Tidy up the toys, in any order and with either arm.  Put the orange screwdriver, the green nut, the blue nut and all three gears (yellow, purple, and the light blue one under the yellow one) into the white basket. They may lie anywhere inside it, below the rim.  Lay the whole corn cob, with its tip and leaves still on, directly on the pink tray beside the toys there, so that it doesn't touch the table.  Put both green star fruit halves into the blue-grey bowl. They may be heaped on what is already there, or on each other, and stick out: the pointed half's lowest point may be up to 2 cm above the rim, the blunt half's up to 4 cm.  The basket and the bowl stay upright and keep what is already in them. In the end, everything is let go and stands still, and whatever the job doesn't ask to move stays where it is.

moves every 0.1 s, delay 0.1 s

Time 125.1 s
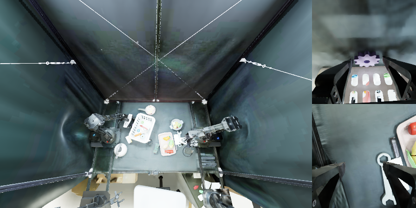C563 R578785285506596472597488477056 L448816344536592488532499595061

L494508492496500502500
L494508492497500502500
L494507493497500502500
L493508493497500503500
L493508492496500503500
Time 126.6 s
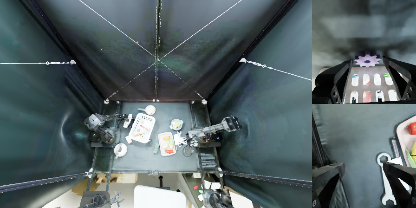C563 R578785285506596472597488477056 L448816344536592488532499595061

L494508493497500503500
L494508493497500503500
L494507493496500502500
L494507493496500502500
L494507493497500502500
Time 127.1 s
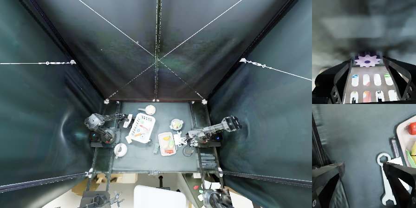C563 R578785285506596472597488477056 L448816344536593488532499595061

L494508494497500502500
L494508493497500503500
L493508493497500503500
L494507493496500503500
L494507493496499502500
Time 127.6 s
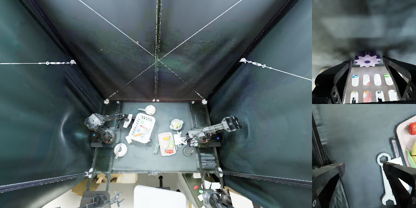C563 R578785285506596472597488477056 L448816344536593488532499595061

L494507493496499502500
L494507494497500502500
L494508493497500502500
L494508493497500503500
L493508493497500503500
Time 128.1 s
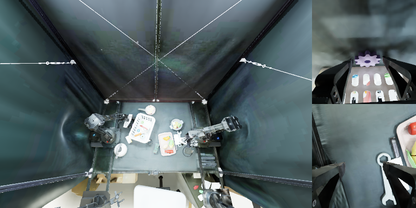C563 R578785285506596472597488477056 L449816344536592488532499595061

L494507493496500503500
L494507493496500502500
L494507493496499502500
L494507494497499502500
L494507493497500502500
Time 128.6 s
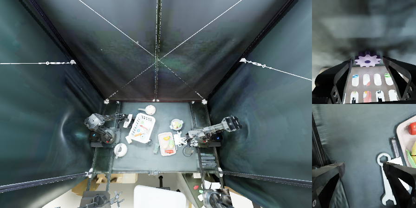C563 R578785285506596472597488477056 L448816344536592488532500595061

L494508493497500503500
L494507493497500503460
L494507493496500502460
L494507493496500502460
L494507493497500502460
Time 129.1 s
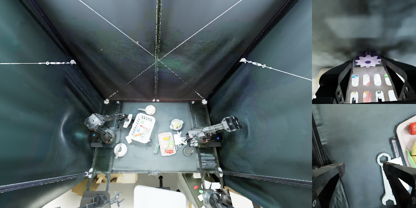C563 R578785285506596472597488477056 L448816344536593488532500595052

L494507494497500502460
L494508494497500502490
L494508493497500503490
L494508493497500503490
L493507493496499503490
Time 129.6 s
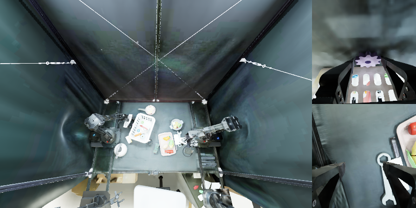C563 R578785285506596472597488477056 L448816344536592488532499595052

L494507493496500502490
L494507493496500502490
L494507494497500502490
L494507493497500502490
L494508493497500503490
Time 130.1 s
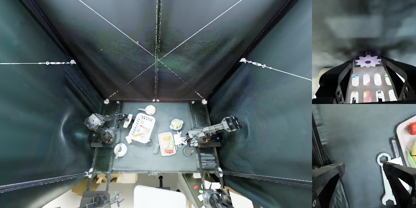C563 R578785285506596472597488477056 L448816344536592488532500595052

L494508493497500503490
L494507493497500502490
L494507493496499502490
L494507493496500502490
L493508493497500503490
L494508493497500503490
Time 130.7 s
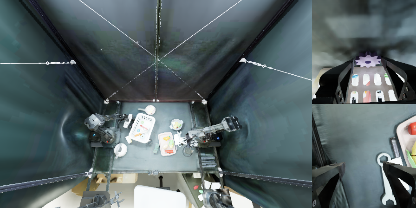C563 R578785285506596472597488477056 L448816344536592488532499595052

L494507493497500502490
L494507493496500502490
L494507493496500502490
L494508493497500503490
L494508494497500503490
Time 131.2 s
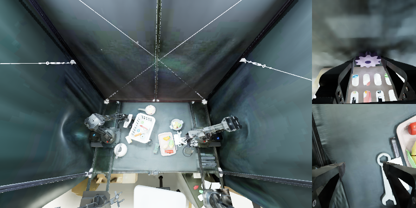C563 R578785285506596472597488477056 L448816344536592488532500595052

L494507494497500502490
L494507493496499502490
L494507493496499502490
L494508493497500503490
L494508493497500503490
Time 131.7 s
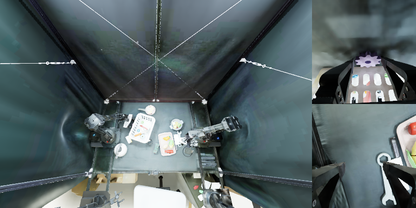C563 R578785285506596472597488477056 L448816344536592488532500595052

L492503494497500502490
L491498495496500502490
L487488497497501502490
L485480500498502502490
L484473502500506502490
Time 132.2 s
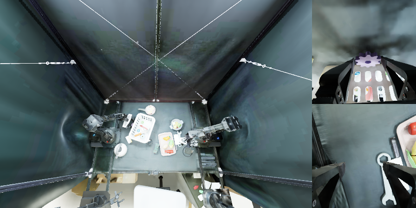C563 R578785285506596472597488477056 L447812343536593487534500594052

L484470503501510502490
L483468504501512502490
L483467505502513502490
L485467503502513502490
L487466501502514502490
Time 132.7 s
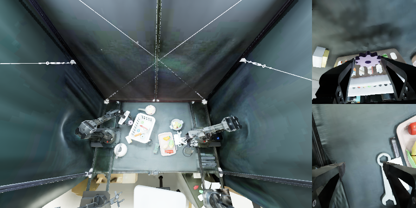C563 R578785285506596472597488477056 L441797346533593486549496587052

L496467494501514501490
L503469488501514501490
L514477481502515501490
L522484475502516501490
L527493472502515502490
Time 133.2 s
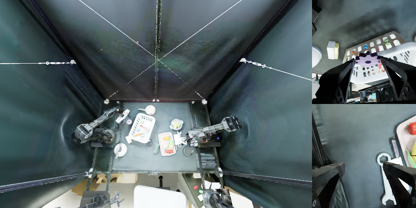C563 R578785285506596472597488477056 L442782342530594485566491574052

L528499473502514502490
L530503473501514502490
L530507474501515502490
L529510474502514502490
L529514475502514502490
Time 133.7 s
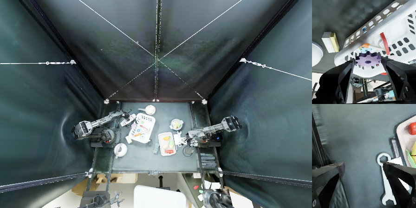C563 R578785285506596472597488477056 L455780330527595483581487557052

L528518475502514502490
L527521476502514502490
L524526477502514502490
L522531479502514502490
L519535482502514502490
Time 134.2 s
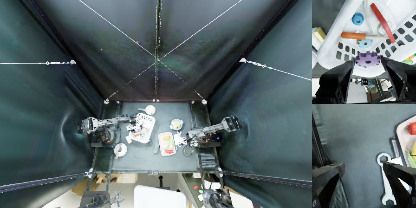C563 R578785285506596472597488477056 L467787320523596482591485538052

L515535485501513502490
L509527490501509502490
L506524493500506502490
L504523494500505502490
L502523494500504502490
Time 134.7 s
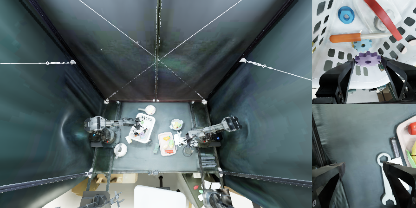C563 R578785285506596472597488477056 L473797315521596482596484524052

L500518496500503503490
L498516496499502503490
L496517496499502503490
L497517496499501503490
L495515496499501504490
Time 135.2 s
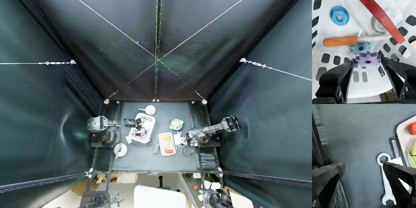C563 R578785285506596472597488477056 L475801314521596482596483521052

L494514497499501504490
L494515497499501503490
L494515497500501503490
L494514497500501503490
L494514497499501504490
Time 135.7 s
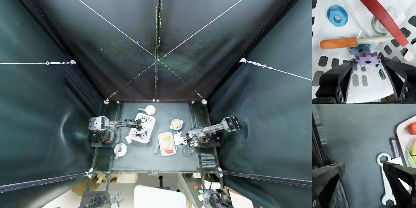C563 R578785285506596472597488477056 L476803314521596482596483521052

L494514497499501504490
L494512498499501504490
L494510498500501503490
L493509498499501503514
L494509498499501503510
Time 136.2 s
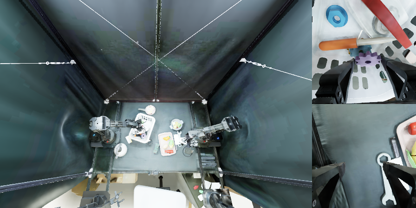C563 R578785285506596472597488477056 L476805313521596482596483521052

L493508499499501503508
L493509499500500503500
L493509499499500504500
L493509499499500503500
L493508499499500503500
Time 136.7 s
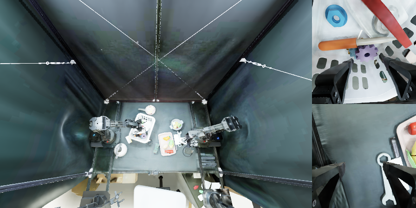C563 R578785285506596472597488477056 L476805313521596482596483521060

L493509499499500504500
L493508499499501504500
L494508499500500503500
L494508499
L494508499500501503500
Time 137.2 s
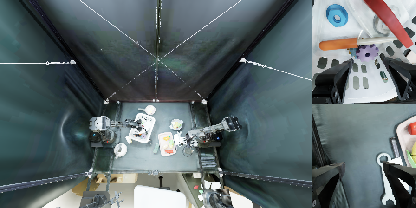C563 R578785285506596472597488477056 L476805313521596482596483521060

L493508499499501503500
L493508499499501503500
L493508499499500503500
L493508499499500504500
L493508499499500504500
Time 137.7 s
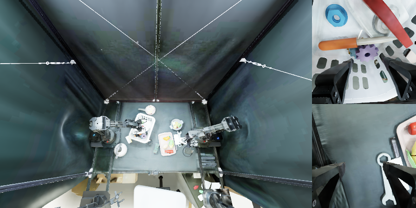C563 R578785285506596472597488477056 L476805313521596481596483521060

L494508500499500503500
L494508500500500503500
L494508500
L494508499499500503500
L494508499499500503500
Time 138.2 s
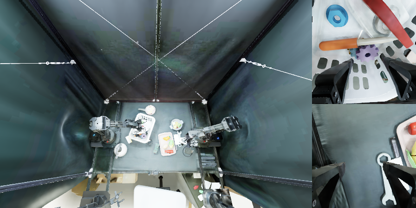C563 R578785285506596472597488477056 L476805313521596482596483521060

L494508499499500503500
L494508499499500503500
L494508500500500503500
L493508500500500503500
L493508499500501503500
L493508499499500503500
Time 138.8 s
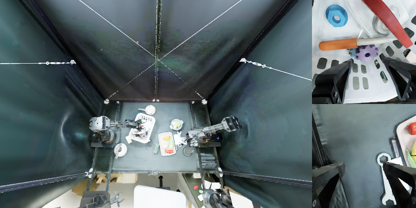C563 R578785285506596472597488477056 L476805313521596482596483521060

L493508499499500504500
L494508499499500503500
L493508499499500503500
L494507499
L494508499499500503500
L494508499499500503500
L493503501500501503500
L492498502500501503500
L489487504499500503500
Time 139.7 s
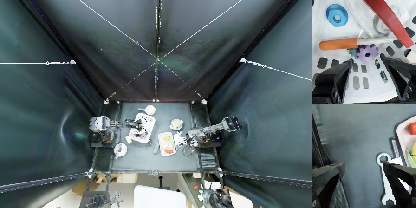C563 R578785285506596472597488477056 L475805313520596481597484520060

L488477507
L487470510
L485467511
L482468512500499501500
L479470513
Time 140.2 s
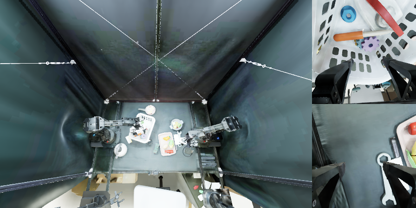C563 R578785285506596472597488477056 L471794315519596481597485519060

L475475515502499502500
L472478515502500503500
L469483515502500503500
L466487515501500503500
L463493514501500504500
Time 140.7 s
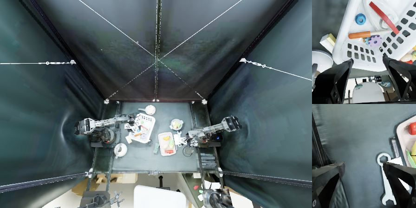C563 R578785285506596472597488477056 L460780320520597484597483520060

L463497513501500504500
L473502509500500504500
L477503507500500504500
L478504506500500505500
L478503507500500504500
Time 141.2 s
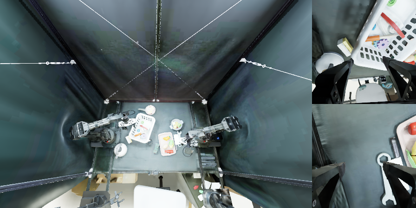C563 R578785285506596472597488477056 L448776325519597486597484519060

L482505505499500504500
L485506505499500504500
L486506503498500504500
L487506503498500504500
L488506503498500504500
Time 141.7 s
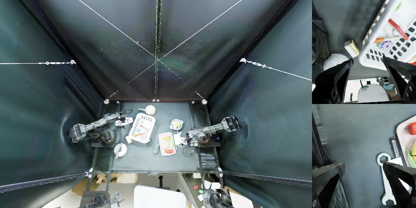C563 R578785285506596472597488477056 L443775327519597488597484519060

L491507502498500504500
L490507502498500504500
L489507502498500504500
L491507502499500504500
L494507501498500504500
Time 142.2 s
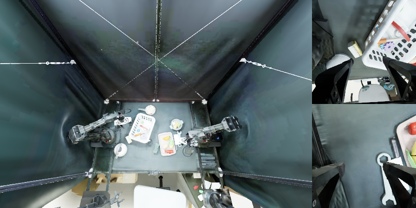C563 R578785285506596472597488477056 L440774328518598488597484519060

L496508500498500504500
L496508500498500503500
L496508500498500503500
L496508500498500503500
L497507500498500503500
L497507500498500503500
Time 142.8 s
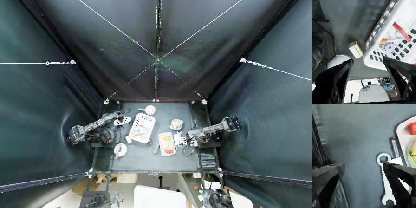C563 R578785285506596472597488477056 L439774328518598488597484519060

L497507500498500504500
L498507500498500503500
L498507500498500503500
L498507500498500503500
L498507500498500503500
L498507500498500503500
L497507499497500504500
L498506500498500503500
L498506500498500503500
L498505500
L498505500
L498505500
L498505500
L498505500
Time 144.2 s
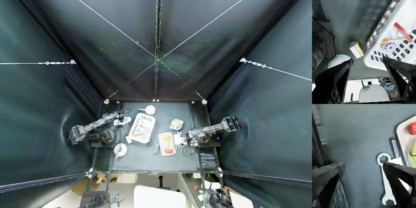C563 R578785285506596472597488477056 L439775328517598487597486519060

L499504500
L499503500
hold
hold
hold
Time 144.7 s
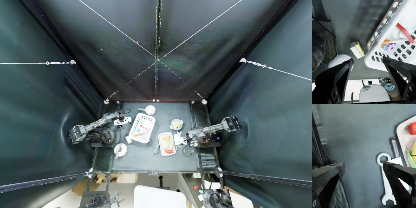C563 R578785285506596472597488477056 L438776328515598486597487520060

hold
hold
hold
hold
hold
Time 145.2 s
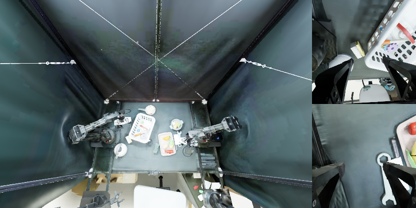C563 R578785285506596472597488477056 L438776328515598486597488520060

hold
hold
hold
hold
hold
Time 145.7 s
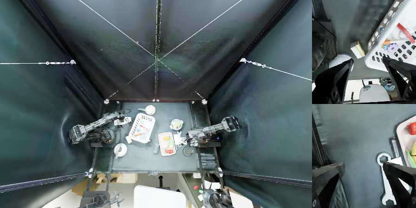C563 R578785285506596472597488477056 L438776328515598486597488520060

done
